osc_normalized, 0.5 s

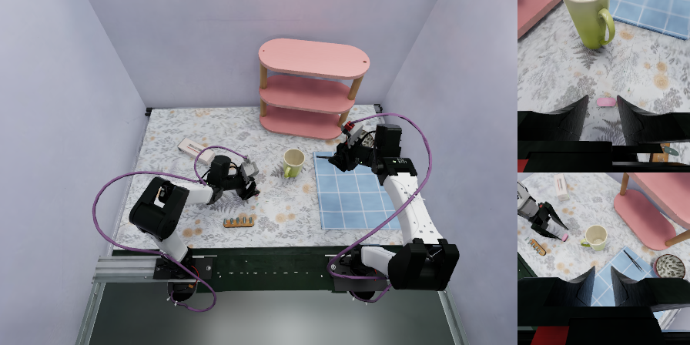R 317 -217 221, 61 63 -49, 71 -71 -2, 31. L 307 53 42, 32 -84 -44, -94 -35 -1, 58. Camera -177 29 949, 51 1 -86, 0 -100 -1

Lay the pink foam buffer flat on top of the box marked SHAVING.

[0.000, 0.000, 0.000, 0.000, 0.000, 0.000, 0.35, -0.013, 0.003, -0.060, 0.003, 0.002, -0.008, -0.30]
